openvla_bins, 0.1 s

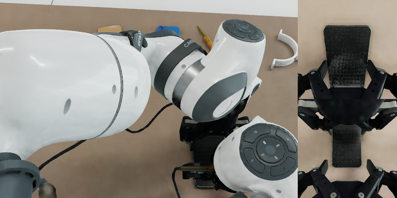R 142 158 739, 0 27 96, 100 0 0, 88. L 140 113 817, -2 65 76, 100 1 2, 82. Camera 717, 1 -62 -79

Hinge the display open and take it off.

128 128 128 128 128 128 254 128 128 128 128 128 128 241
